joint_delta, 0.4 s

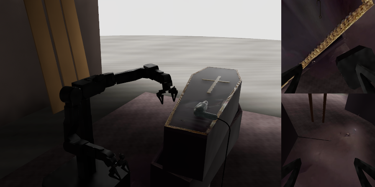R joints -5 8 1 -87 -1 -1 33, 603 -258 -270, 85 -7 -52, 0 -99 13, 99. L joints 103 -38 -94 79 98 11 -81, 674 206 102, 23 -12 -97, -49 -87 -1, 100. Torso joints 120. Base. Camera 1381 -1325 774, -49 80 -34, 85 52 0

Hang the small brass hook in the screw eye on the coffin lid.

L500500500500500500500499 B519499494
